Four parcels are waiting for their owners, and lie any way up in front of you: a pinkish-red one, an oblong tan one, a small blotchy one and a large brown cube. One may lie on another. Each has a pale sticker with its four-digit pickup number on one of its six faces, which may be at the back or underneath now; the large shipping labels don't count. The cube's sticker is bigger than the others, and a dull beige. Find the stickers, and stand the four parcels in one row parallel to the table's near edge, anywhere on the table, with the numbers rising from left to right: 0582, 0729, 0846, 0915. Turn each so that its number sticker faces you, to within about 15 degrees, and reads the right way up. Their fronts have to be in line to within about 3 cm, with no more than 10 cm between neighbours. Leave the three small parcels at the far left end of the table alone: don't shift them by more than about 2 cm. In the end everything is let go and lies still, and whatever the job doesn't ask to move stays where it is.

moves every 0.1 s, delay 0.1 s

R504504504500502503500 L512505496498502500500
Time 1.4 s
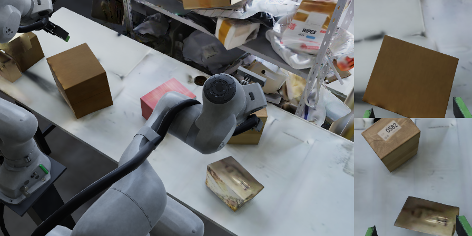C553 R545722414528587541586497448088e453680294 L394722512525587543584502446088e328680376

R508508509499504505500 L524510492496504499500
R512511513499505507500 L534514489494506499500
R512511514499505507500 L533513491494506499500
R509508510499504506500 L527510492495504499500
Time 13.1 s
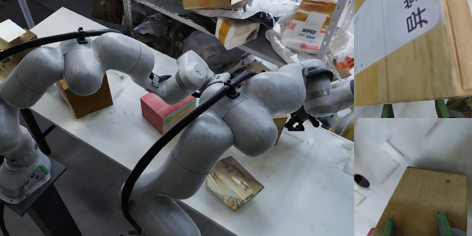C553 R600787465457585532510539409051e535682386 L563788459565557450507430429051e427695450

R484488499499498505500 L504486502500497499500
R486495499498498504500 L506493502
R487499499498498503500 L507497501
R487499499499499503500 L507497502
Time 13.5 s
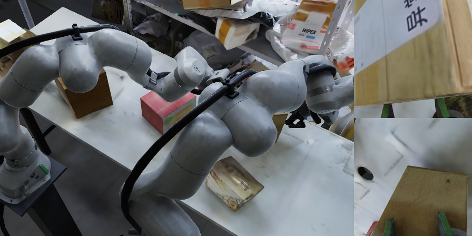C553 R599783465456584531510539408051e534681385 L563784459566557450508429430051e425691449

R487498500499499503500 L507496502
R487498499499499504500 L507496502
R487498499499499504500 L507495502
R487497499499499504500 L507495502
R487497500499498503500 L507496503
R487497500499498503500 L507496503
R487498500499498503500 L507496502
R487498499499499504500 L507496502
R487498499499499504500 L507496502
R473496496499499504500 L500494500500499498500
R460495493499499505500 L492492498500500498500
R448493490499499506500 L480490495
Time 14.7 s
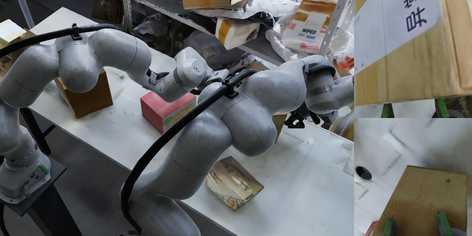C553 R597783464456584531509538408051e533680385 L561784458565557450507430429051e424690449

R444492489500499507500 L476488495499500498500
R452494491500499506500 L484490496
R453493492500499506500 L485490496
R450493491499499507500 L482490496500499498500
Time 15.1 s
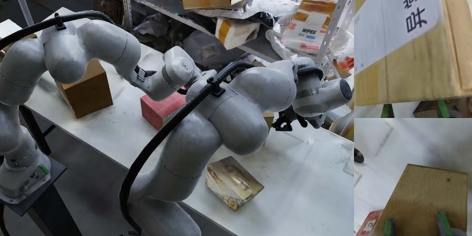C553 R585782460455583532507539408051e526671380 L549782455563557448505429430051e417681448

R446493490499499508500 L477489495
R446492490499500506500 L478488495500499498500
R447493490499500506500 L479489494500499498500
R448494490499499506500 L479490494500500498500
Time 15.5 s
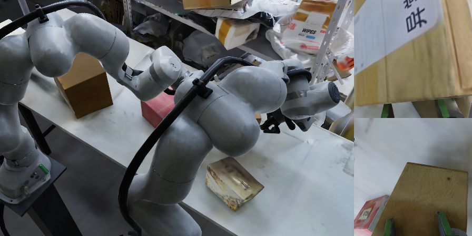C553 R570780456452582532505539408051e518665375 L534780452562557446504429429051e408672447

R447492491499499507500 L479489495
R447492491499500507500 L479489494499500498500
R448493490500500507500 L480490494
R448493490500499506500 L480489494500500498500
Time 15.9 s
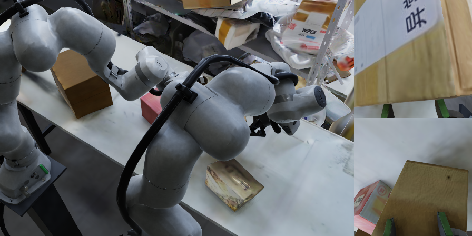C553 R557778452449580532502538408051e511660369 L520778449561557444502429429051e400665444

R448492491500499506500 L480488494
R448493491499499506500 L480489494499500498500
R448494491499500506500 L480490494
R447495490499500506500 L479492493499500498500
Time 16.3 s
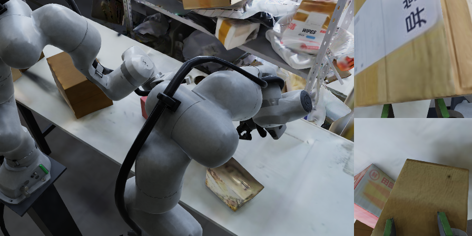C553 R545776448448579533500538408051e504656363 L509777446560557443500429430051e392661442

R448496491500499506500 L480492493
R449501491500499506500 L481497493500500499500
R450507492500499507500 L482503494
R451511492500500506500 L483507495500500498500
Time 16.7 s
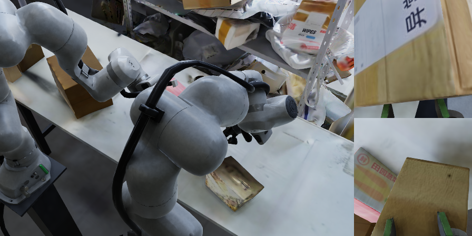C553 R532777444445577533498538408051e498654358 L496777442558557442499429430051e384657440

R453511493500499506500 L484508495500500498500
R457510493500499505500 L487507495
R460511495500499506500 L489507496
R467507497500499505500 L496503498499499498500
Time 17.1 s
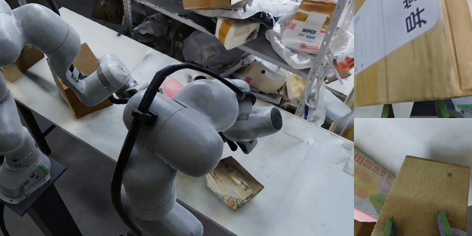C553 R521783441443575534496538408051e495653356 L485783440557557441498429429051e381656439

R475506498500499504500 L501503499
R481506499500499504500 L504503500
R484508500500499503500 L504504500
R486504501500498503500 L506501501
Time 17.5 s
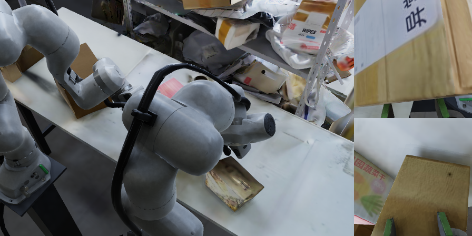C553 R517787439442574534495538408051e495653357 L480787439557557440497429430051e382656440

R488503502 L508500501
R490504501 L508501501
R490504501500499503500 L508501501
R491504501 L508501501
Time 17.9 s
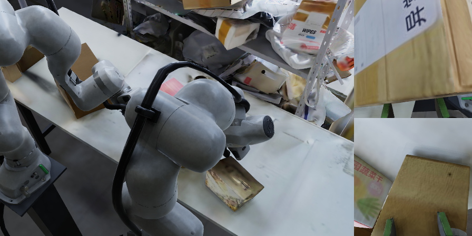C553 R516789439442574534495538408051e497654359 L480789439557557440498429430051e383657440

R491502501 L508500501
R491503501 L507501501
R492504501 L507501501
R492502502 L508499501
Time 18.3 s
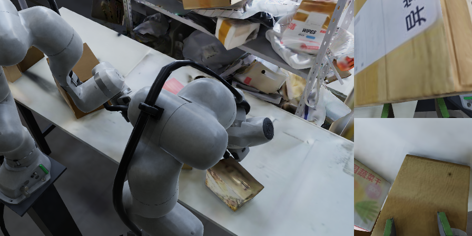C553 R516791439442574534495538408051e498654360 L479791439557557441498429430051e385657441

R492500502 L508497501
R492499501 L508496501
R492499501 L507496501
R492499501 L507496501
R492499501 L507497501
R492499501 L507497501
R492499501 L507496501
R492499501 L507496501
R492499501 L507496501
R492499501 L507496501
R492499501 L507496501
R492499501 L507496501
R495499501 L504496502
R499499501 L500496502
R507496500 L492493502
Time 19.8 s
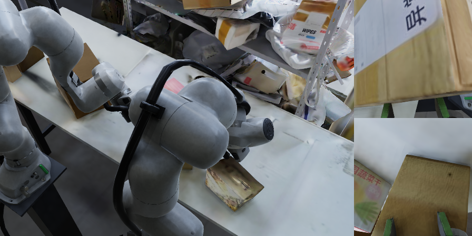C553 R516792440441573534495538408051e499654361 L479791439557557441498429430051e384657441

R515493499 L484490501
R516484499 L485483500
R508479499 L490478500
R501477499 L498477500
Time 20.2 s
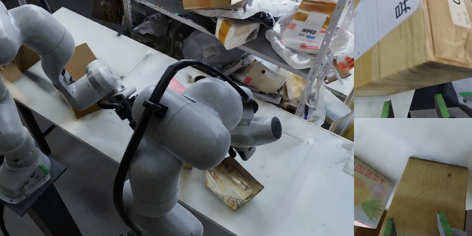C553 R521788440440573534495539408051e499654360 L475787440558556441497429430051e378655439

R500479499 L498481500
R500476498500496501500 L499477499
R500469498500493501500 L499469500
R502457499501490502500 L500457501
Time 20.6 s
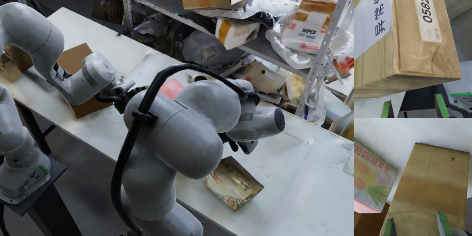C553 R521778440439572532498539408051e495653355 L475777440558556441497429430051e370653434

R502452498502488502500 L500453502
R502467498503487503500 L508459507498497499500
R503484498503487503500 L515469512496495499500
R502496498502488504500 L518477514495495499500
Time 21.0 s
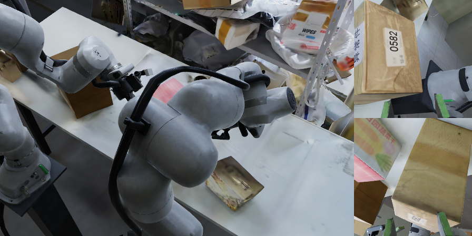C553 R521763439432570524513543411051e494653352 L477760442561554442499428431051e358652428

R503498499503486505500 L521480516494495499500
R503498499505483505500 L522485517494493498500
R504503499506482506500 L523492517492492498500
R504503500507483507500 L524494516491491497500
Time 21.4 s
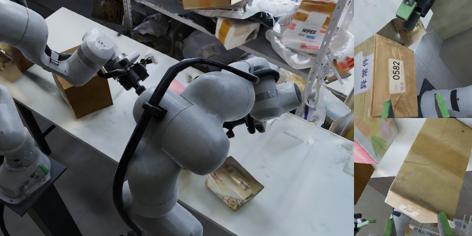C553 R521762439424564513529550419051e500655360 L485752449567548443504422438051e361652431

R504501499507484508500 L522494516489490497500
R504501498507484508500 L519494515487489496500
R505502499508484509500 L511494508485489495500
R504503500508485510500 L505494504485489495500
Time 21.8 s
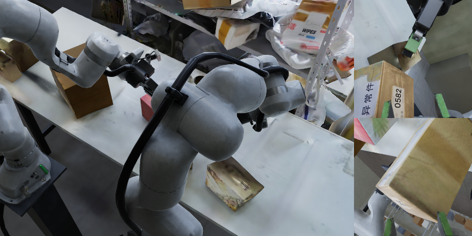C553 R522763439416554500540563434051e509659370 L493750455577536447509412453051e367653434

R504504499508486510500 L494495495485490495500
R504504498509486510500 L487494490484491495500
R504504499509487511500 L480497485486492495500
R505505499509488512500 L478501485488493495500
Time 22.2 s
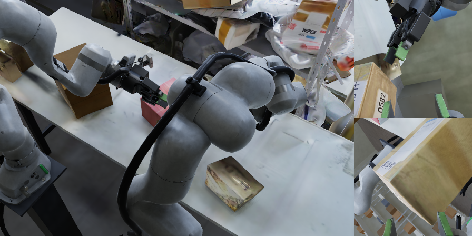C553 R523765439410541489541577452051e518667379 L491748453586519452508403476051e365653434

R505509499510489512500 L478506484490495495500
R505510499510489512500 L479509484491497496500
R504510499510489513500 L480512485492497497500
R505511499510490514500 L481512486492497497500
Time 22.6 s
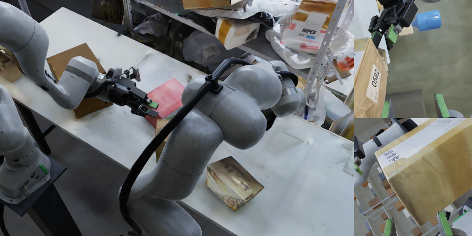C553 R524769438406527480532590471051e527676387 L482752446589508456504400491051e363652433

R505512499510491514500 L483516488494498497500
R505510499509493513500 L487518491496498497500
R504505500505495508500 L494512496498499498500
R504504500504496506500 L497511498
